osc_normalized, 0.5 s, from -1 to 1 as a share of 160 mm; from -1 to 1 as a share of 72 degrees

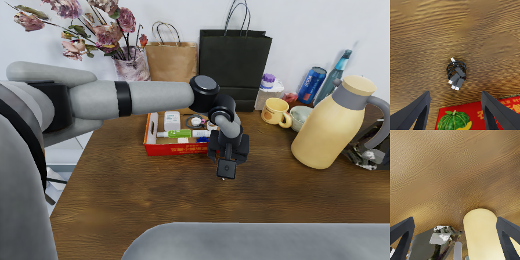R 250 -341 264, 0 0 -100, 50 87 0, 89. L 392 -33 88, 0 0 -100, 19 98 0, 55. Base. Camera 62 58 554, 70 0 -71, 0 -100 1

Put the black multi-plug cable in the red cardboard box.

[0.000, 0.000, 0.000, 0.000, 0.000, 0.000, -0.98, 0.008, 0.018, -0.045, 0.004, 0.000, 0.010, -0.26, 0.000, 0.000, 0.000]
